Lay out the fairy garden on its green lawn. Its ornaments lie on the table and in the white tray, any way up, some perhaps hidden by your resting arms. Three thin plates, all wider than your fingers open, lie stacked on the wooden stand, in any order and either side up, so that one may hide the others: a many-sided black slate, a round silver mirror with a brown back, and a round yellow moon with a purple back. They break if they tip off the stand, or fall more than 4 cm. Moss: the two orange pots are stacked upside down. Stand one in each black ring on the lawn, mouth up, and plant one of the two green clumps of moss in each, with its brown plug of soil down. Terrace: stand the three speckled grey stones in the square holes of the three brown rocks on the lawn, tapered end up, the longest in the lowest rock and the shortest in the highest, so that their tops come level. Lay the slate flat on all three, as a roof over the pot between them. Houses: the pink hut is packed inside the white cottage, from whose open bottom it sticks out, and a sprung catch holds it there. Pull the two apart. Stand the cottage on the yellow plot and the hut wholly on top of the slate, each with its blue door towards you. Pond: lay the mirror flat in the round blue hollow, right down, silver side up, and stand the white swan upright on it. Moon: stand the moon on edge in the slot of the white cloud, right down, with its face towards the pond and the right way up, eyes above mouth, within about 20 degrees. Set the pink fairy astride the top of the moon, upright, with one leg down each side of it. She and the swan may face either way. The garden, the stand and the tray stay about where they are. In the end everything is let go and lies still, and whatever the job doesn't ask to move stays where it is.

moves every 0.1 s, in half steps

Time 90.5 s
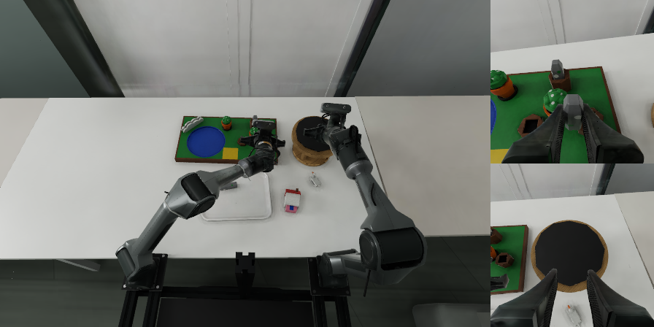C559 R567668381513571569599496485032 L517703407502551586600506495020

R513504489 L528494504505500486490
R511506489498502502500 L524494504503500490490
R511506487 L520496504503500492490
R511506487 L520500502503498492490
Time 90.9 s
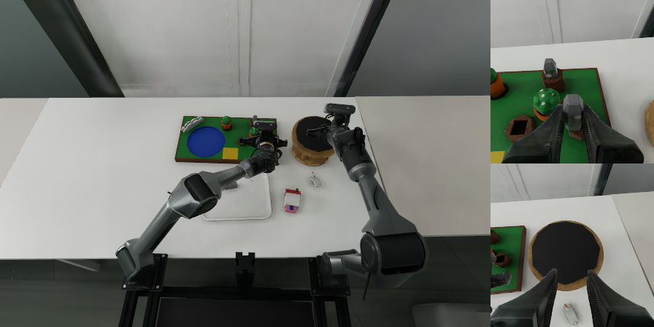C559 R569666380514570570599497484032 L519704407503551586600502495020

R511504487498502502500 L520502502503498492490
R511506489 L518498502503500492490
R507508491 L514492501503500494490
R501510494 L512486501503500494490
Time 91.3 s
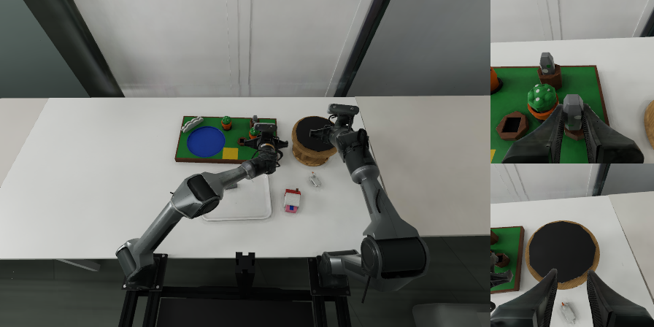C559 R570665379514570570599497484032 L520707408503551586600499497020

R500512496 L512482499
R500512498 L512482499
R500512498 L512482499
R500512498 L512482499
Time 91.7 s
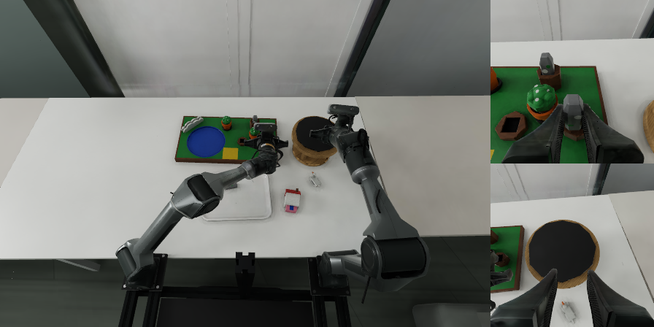C559 R571666378514570570599497483032 L520706408504550586600498497020

R500510498 L510486499
R498506500 L508490499
L504494500
hold
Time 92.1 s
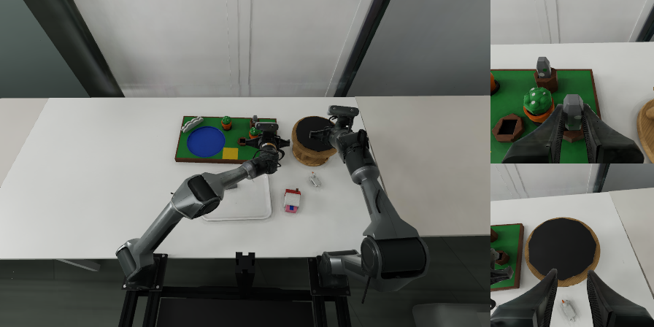C559 R571667378514571569599497483032 L521705408505549587600497496020

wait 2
L498504502
L500508502
L500514504500500502490
L500518504
L500520502
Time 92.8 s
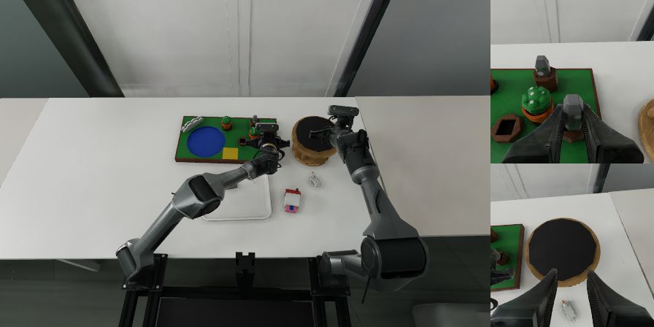C559 R570667378514571569599497483032 L522706408504549587600498496020

L498520502498500502490
L500518502
L500518502
L500520504498500502490
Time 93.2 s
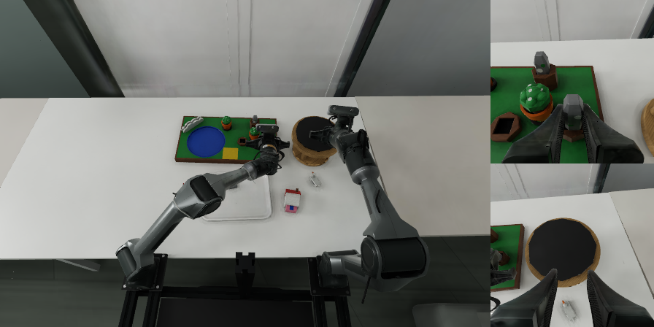C559 R570667378514571569599497483032 L522708408504549587600498496020

L500522504
L498520502
L498520500
L498520500
L498520500
L498520500
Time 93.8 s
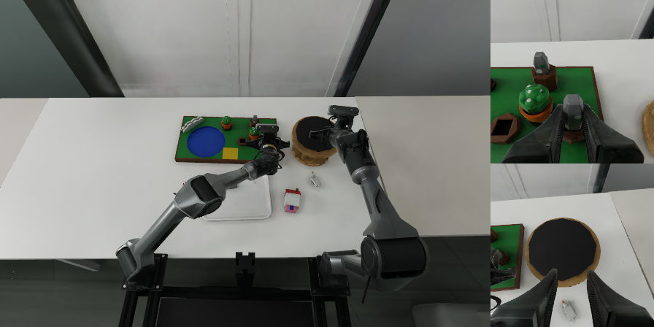C559 R570667378514571569599497483032 L522708409504549587600499497020

L498518498
L498516498
hold
hold
hold
